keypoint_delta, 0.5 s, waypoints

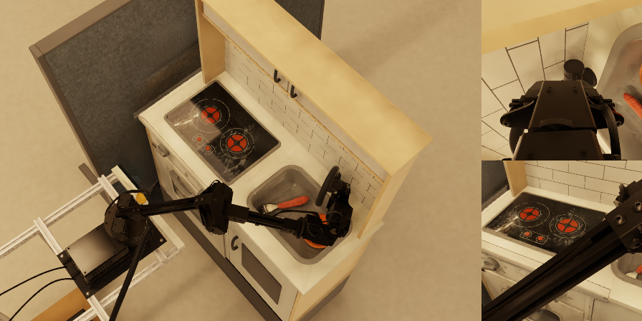R 240 1319 591, 28 45 85, -38 86 -33, 39. Camera 1390, 0 89 46, 100 0 0

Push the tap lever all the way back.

R500507507523462496527477510
